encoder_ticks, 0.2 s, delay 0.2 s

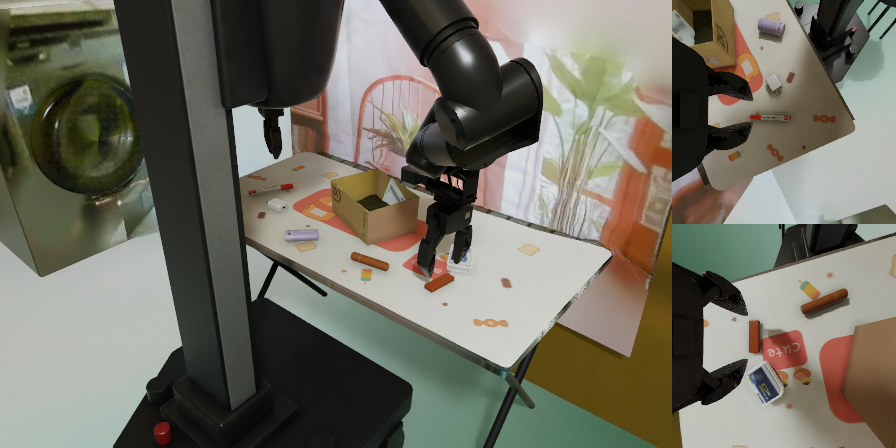R joints 14 -51 37 -116 34 52 53, 190 -310 38, 0 -1 -100, 98 -20 0, 83. L joints -40 67 -69 -110 -79 -61 -38, 266 297 131, 1 -1 -100, 47 88 0, 41. Camera -644 -723 672, 66 57 -50, 65 -76 0
2212,1471,2463,729,2433,2639,2652,83,1593,2810,1260,799,1145,1351,1613,41

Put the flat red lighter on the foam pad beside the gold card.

2209,1482,2467,747,2430,2627,2644,82,1594,2825,1260,806,1117,1346,1650,40
